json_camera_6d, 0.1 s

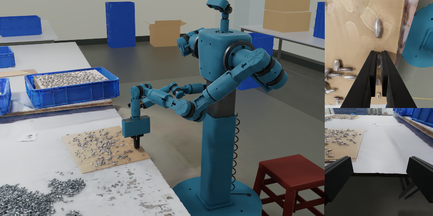R -190 -5 2300, -88 45 -18, -35 -34 87, 72. L -134 199 1933, 1 94 35, 90 -16 42, 6. Camera 861, 0 -94 -34
{"right": {"position": [-0.190, -0.005, 2.300], "rotation": [-0.332, -0.826, -0.456, -0.352, -0.340, 0.872], "gripper": 0.072}, "left": {"position": [-0.134, 0.199, 1.933], "rotation": [-0.445, -0.307, 0.841, 0.895, -0.159, 0.416], "gripper": 0.006}}

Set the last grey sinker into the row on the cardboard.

{"right": {"position": [-0.190, -0.005, 2.300], "rotation": [-0.331, -0.826, -0.456, -0.352, -0.341, 0.872], "gripper": 0.072}, "left": {"position": [-0.134, 0.199, 1.933], "rotation": [-0.446, -0.308, 0.840, 0.895, -0.160, 0.417], "gripper": 0.017}}
